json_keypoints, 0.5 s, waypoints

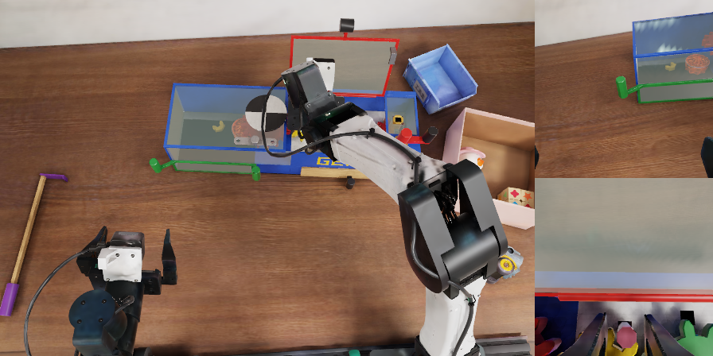R 496 -83 105, 67 -7 -74, -10 -100 1, 24. L 225 241 170, 96 -3 -29, -7 -99 -13, 99. Camera 28 23 885, 37 -1 -93, -5 -100 -1
{"right": {"points": [416.1, -74.6, 194.1, 498.1, -60.9, 104.7, 493.9, -104.9, 105.0]}, "left": {"points": [110.1, 244.2, 205.1, 220.9, 181.9, 162.7, 228.8, 299.8, 177.7]}}

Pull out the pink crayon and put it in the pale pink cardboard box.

{"right": {"points": [413.7, -74.6, 204.8, 495.0, -72.3, 115.9, 493.0, -92.8, 115.9]}, "left": {"points": [110.1, 244.2, 205.3, 220.9, 182.0, 163.0, 228.9, 299.9, 178.0]}}
